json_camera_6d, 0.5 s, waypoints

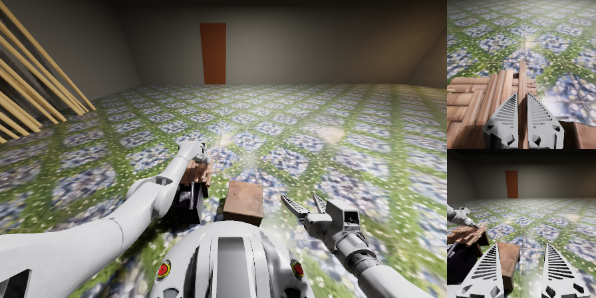R 302 194 504, 2 -21 98, 100 1 -2, 119. L -132 101 963, 3 27 96, 100 3 -3, 23. Base. Camera 987, 0 -81 -59
{"right": {"position": [0.302, 0.194, 0.504], "rotation": [0.002, -0.977, -0.215, 1.000, 0.006, -0.016], "gripper": 0.119}, "left": {"position": [-0.132, 0.101, 0.963], "rotation": [0.038, -0.963, 0.268, 0.999, 0.030, -0.035], "gripper": 0.023}, "base": [0.000, 0.000, 0.000]}

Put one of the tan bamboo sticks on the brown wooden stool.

{"right": {"position": [0.302, 0.194, 0.504], "rotation": [0.002, -0.977, -0.214, 1.000, 0.006, -0.016], "gripper": 0.119}, "left": {"position": [-0.127, 0.075, 0.939], "rotation": [0.040, -0.963, 0.265, 0.999, 0.033, -0.033], "gripper": 0.014}, "base": [0.000, 0.000, 0.000]}
